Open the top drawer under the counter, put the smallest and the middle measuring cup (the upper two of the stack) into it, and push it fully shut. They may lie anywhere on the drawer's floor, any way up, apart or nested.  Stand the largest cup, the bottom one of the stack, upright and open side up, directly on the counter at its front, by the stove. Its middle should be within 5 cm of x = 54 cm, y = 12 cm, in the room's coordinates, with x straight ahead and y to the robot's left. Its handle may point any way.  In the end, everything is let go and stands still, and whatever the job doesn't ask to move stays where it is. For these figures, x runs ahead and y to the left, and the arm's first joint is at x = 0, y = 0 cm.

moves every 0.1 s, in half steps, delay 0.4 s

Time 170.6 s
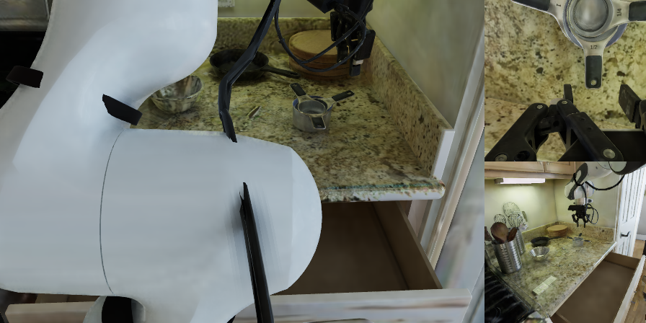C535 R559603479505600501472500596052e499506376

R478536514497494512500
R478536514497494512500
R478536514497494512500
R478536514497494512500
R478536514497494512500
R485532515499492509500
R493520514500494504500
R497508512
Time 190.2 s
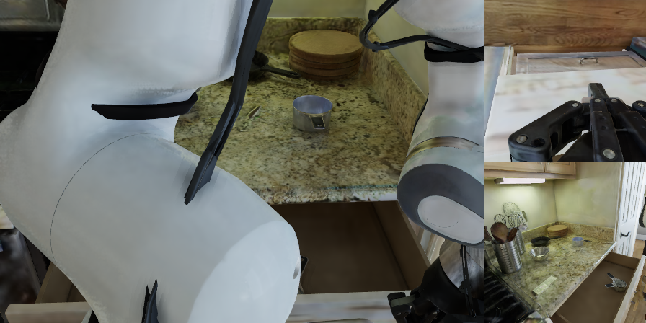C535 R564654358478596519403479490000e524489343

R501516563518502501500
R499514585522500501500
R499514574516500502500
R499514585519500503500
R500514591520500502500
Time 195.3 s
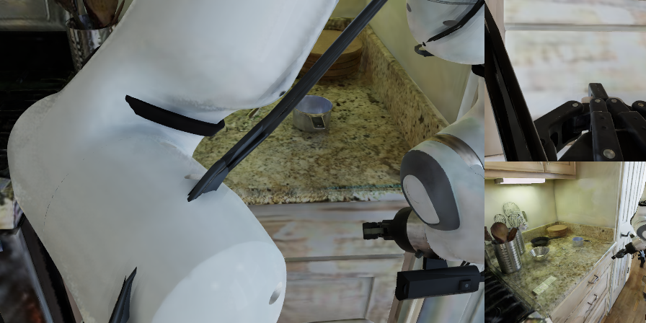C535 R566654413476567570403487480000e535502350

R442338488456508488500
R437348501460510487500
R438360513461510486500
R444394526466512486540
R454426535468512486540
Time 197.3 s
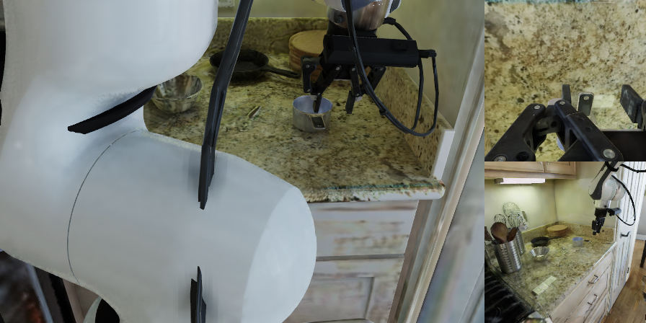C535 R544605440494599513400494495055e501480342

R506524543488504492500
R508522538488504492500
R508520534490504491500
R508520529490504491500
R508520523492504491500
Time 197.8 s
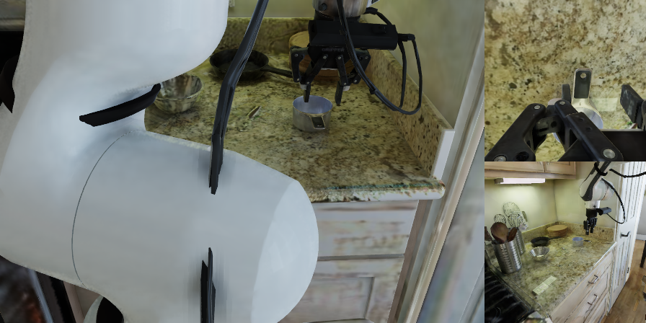C535 R542606451495600506400495497055e502484350

R508520523492504491500
R507520521492504491500
R508518518492504491500
R509518516492504492500
R511518511492504492500
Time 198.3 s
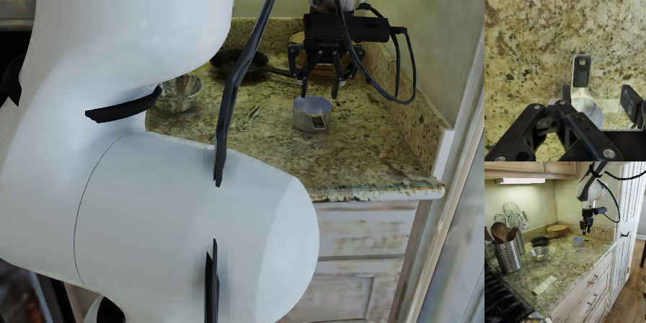C535 R541607455496600504400496497055e503487354

R511518506494504492500
R512520503494502492500
R510520502494502492500
R510518502494502492500
R510518502494502492500
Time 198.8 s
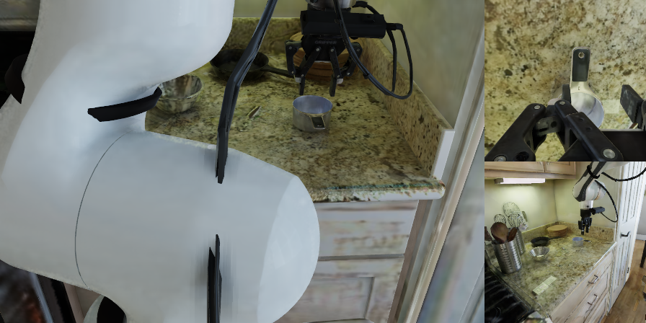C535 R541607458496600502400496498055e503488356

R510518502494502492500
R510518502494502492500
R510518502496504491500
R506516504497504493500
R504512505
R504506505
R506504504
R505502502
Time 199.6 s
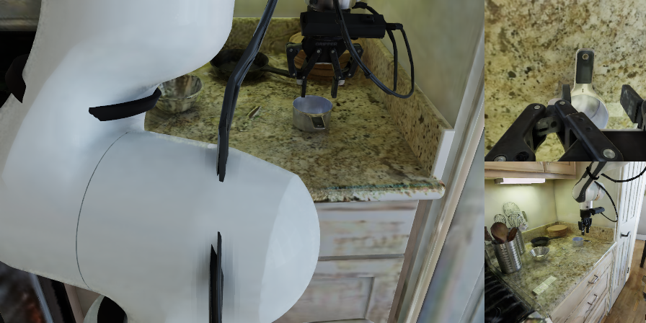C535 R542608457498600500400498498055e503489357

R505504502
R503504503
R503504503
R503504503
R503504503
R503504503
R503504503
R503504503
R503502503
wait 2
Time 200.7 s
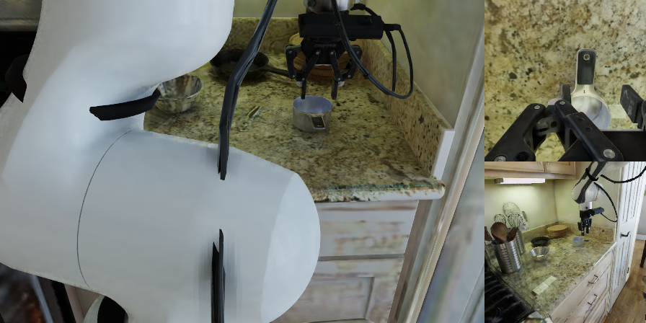C535 R542609457500600499400500499055e503490358

hold
hold
hold
hold
R499530498
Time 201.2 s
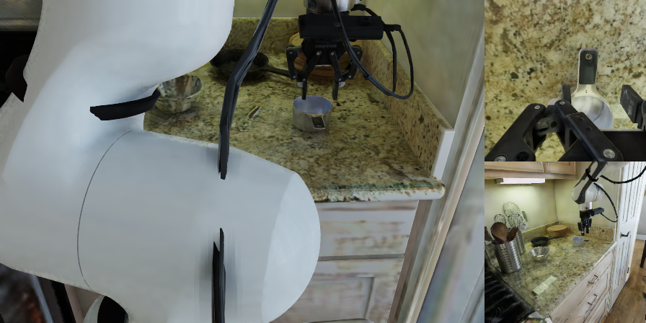C535 R542609458500600500400500500055e503490359

R501558497501498502500
R500578496
R499586494
R497580493
R497568493
R497542493501498502489
R495522493501498502489
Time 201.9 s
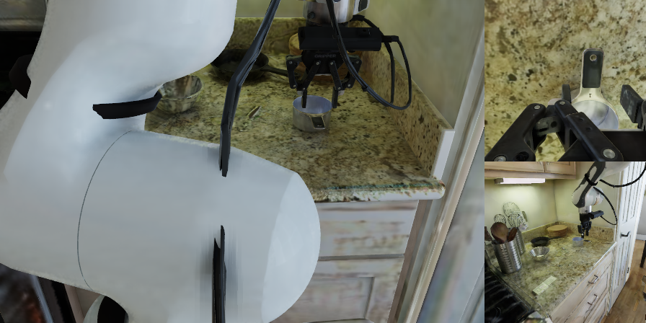C535 R543616459501600500400501500055e504492361

R495506493502498504482
R495500493502498504490
R495500493502498504460
R495502493502498504466
R495504493502498504469
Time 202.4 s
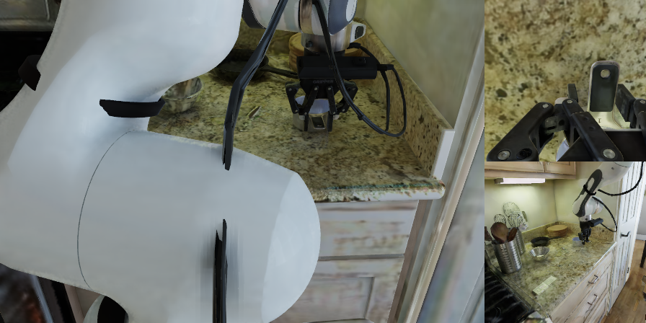C535 R543627458501600499400501500042e505497366

R495504493502498504476
R495474493502498504477
R495442493502498504477
R495416493
R494394492
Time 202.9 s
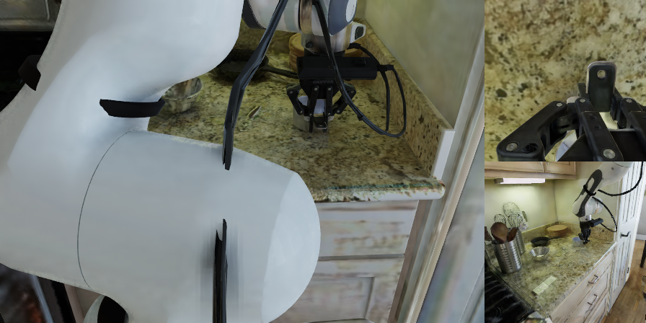C535 R543627458501600499400501500023e505496366

R492410486
R491438484
R492466482
R492486482
R492492482495498504490
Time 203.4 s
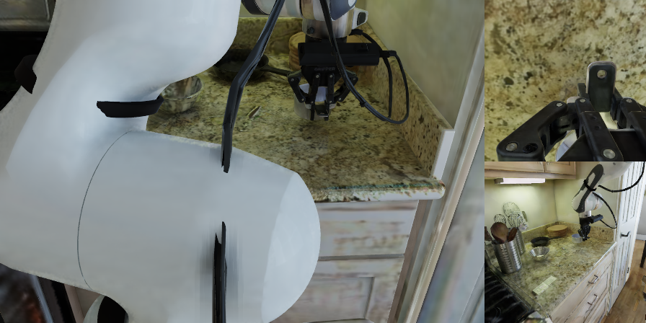C535 R544617460501600501400501500023e504494363

R492492482
R493492483
R493492483
R494492485
R494492485
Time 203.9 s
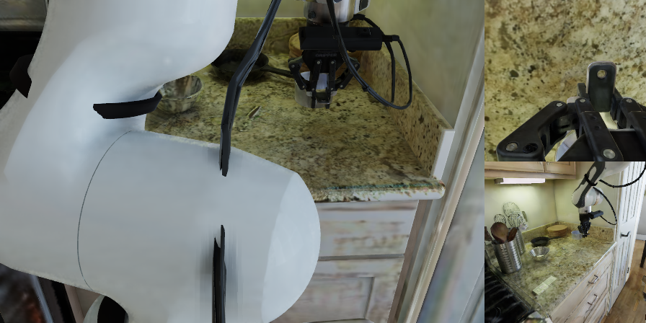C535 R543614460501600501400501500023e504492361

R494492485
R494492485
R494492485
R494490487
R496490491
R495490493
R496490495
R496492495
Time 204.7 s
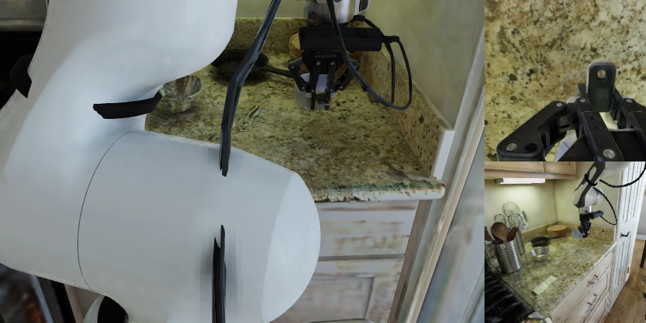C535 R543614458501600499400501500023e504492361

R496492495
R496492495
R496492495
R496494495
R496496495
R496500495
R496502495
R496502495
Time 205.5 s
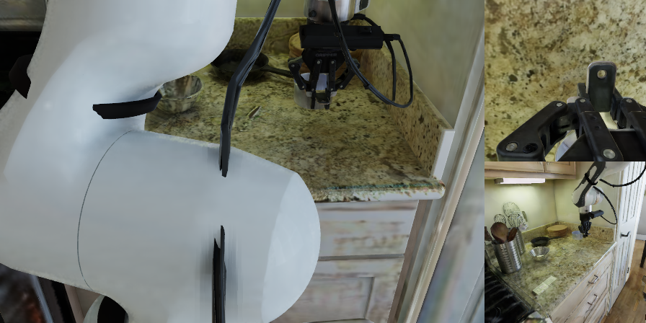C535 R543613458500600499400500499023e504492361

R497502497
hold
hold
hold
hold
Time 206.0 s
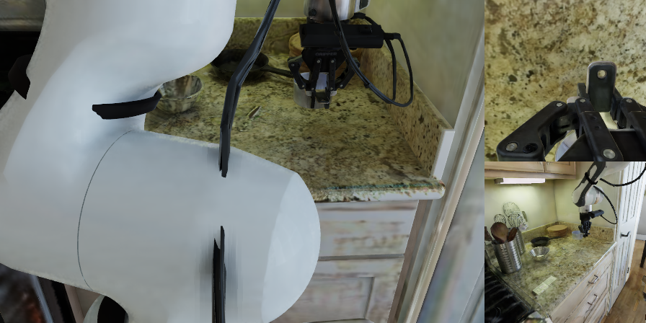C535 R543613458500600499400500499023e503491360

R471500493
R443500483
R429500481
R413498479
R407496477
R404496474504504498490
R425496478503504497490
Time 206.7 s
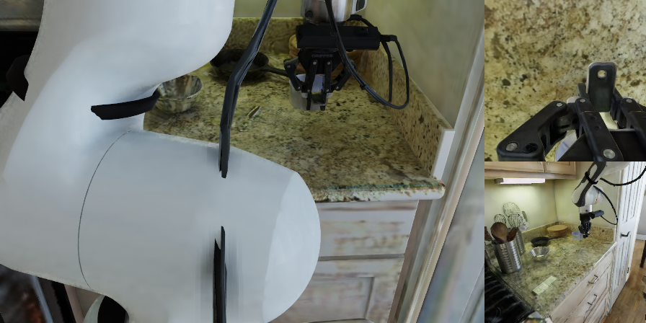C535 R538613455499600498400499497023e502490358

R425496478505504496490
R425498478505504496490
R417498475505504496490
R430498480503504497490
R429496481502504495490
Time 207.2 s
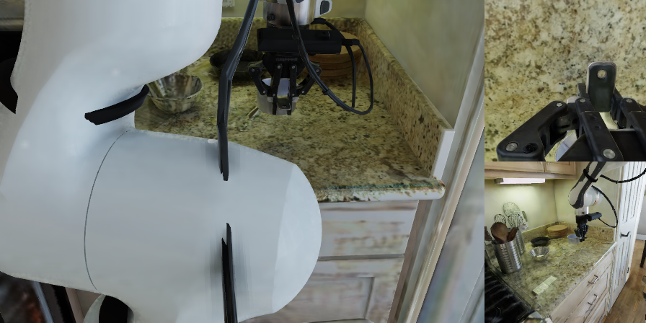C535 R521613451498600498400498497023e496485354

R426496480502504495490
R419496478504504494490
R434496483504502494490
R431496482504502494490
R431496482504502494490
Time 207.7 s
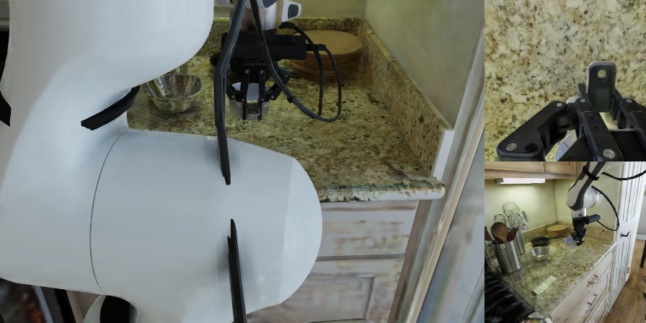C535 R507613446497600498400497498023e492482349

R421496479504502494490
R436496484504502494490
R432494483504502494490
R430494484504502494490
R420496482504502494490
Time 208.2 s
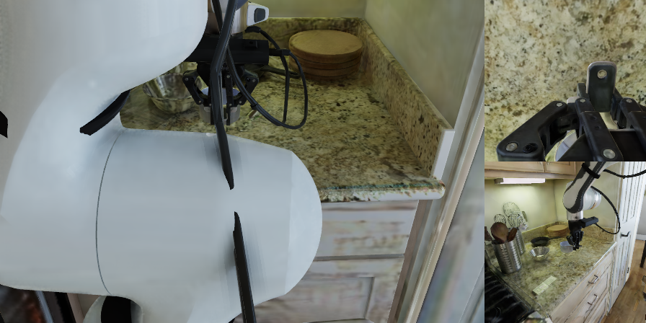C535 R492613441497600498400497498023e489480345

R435496486506502493490
R431496486506502493490
R428496485506502493490
R421494484504504494490
R434494489504502494490
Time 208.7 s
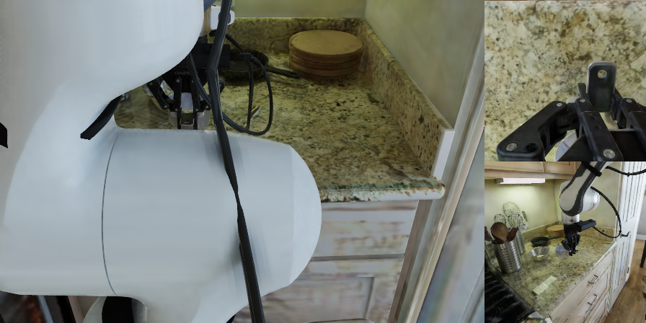C535 R477613436497600498400497497023e485479342

R432494488504502494490
R427496488506502493490
R419496484506502493490
R433496490507502495490
R431508491505502496490
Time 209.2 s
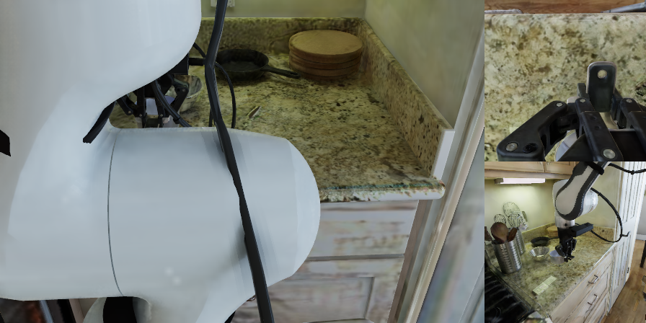C535 R463613432497600498400497498023e482478339

R431520491505502496490
R446520495505504496490
R457540501505502496490
R468558507505502496490
R480572513505502496490
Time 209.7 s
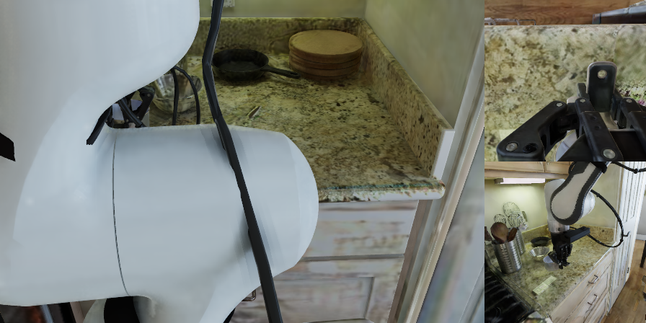C535 R449614427498600498400498498023e480478339

R485578515
R488562518
R491542519
R492522521
R492512523
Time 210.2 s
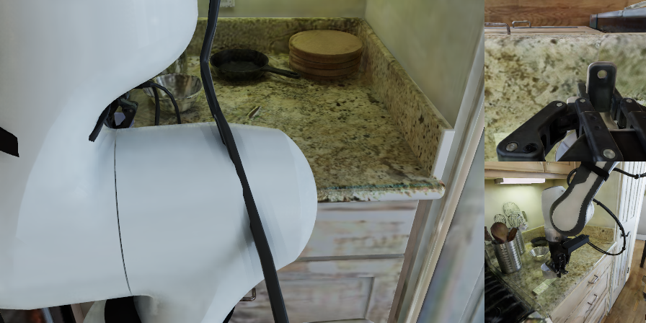C535 R444621425499600498400499498023e478479342

R492508523506502498522
R492510523504502498522
R492474521504502498522
R493438520504502498513
R493394518
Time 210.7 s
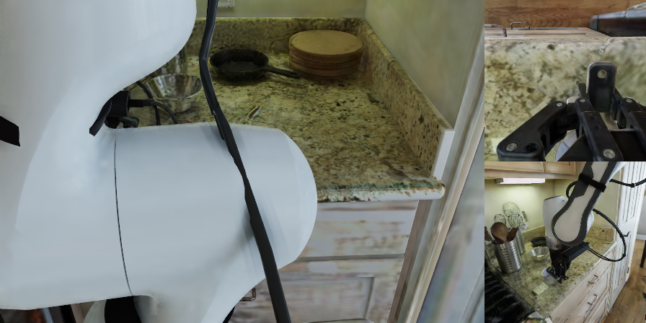C535 R444626424499600498400499498023e477481345

R493358514
R493356509
R492368506
R490416502
R490458502
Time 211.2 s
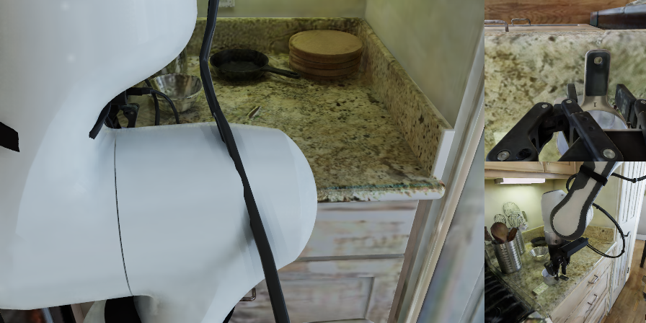C535 R444616426499600500400499499045e478479340

R489488505
R489502505
R488504507
R488504507
R488504507
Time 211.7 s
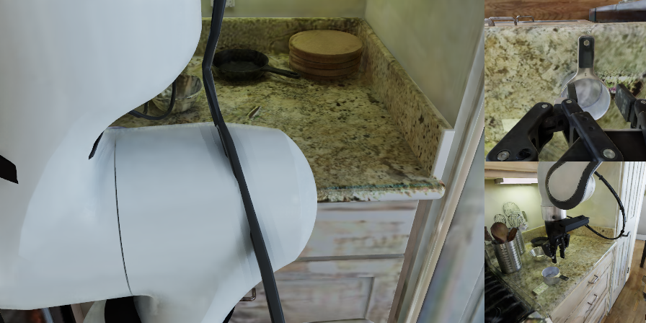C535 R445599426500600501400500499045e480475328

R488504507
R488504507
R488504507
R489504509
R491502510
R493502509
R495500509
R497500508
R497498508
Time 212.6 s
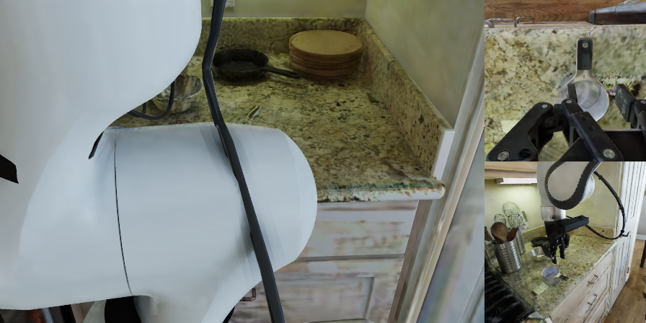C535 R444600426500600500400500499045e480475329

R497498508
R496498506
R496498506
R496500506
R496500506
R496500506
R496498506
R497498508
R496498506
R498500505
R498500505
R498500505
R498500505
R498500505
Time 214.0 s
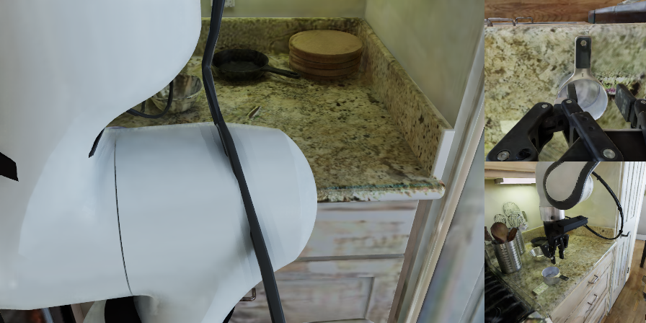C535 R443600427499600500400499499045e480475330

R498498505
R499498503
hold
hold
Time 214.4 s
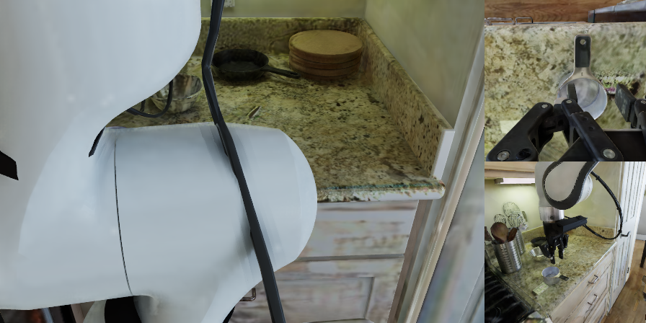C535 R443600427499600500400499499045e480475330

done
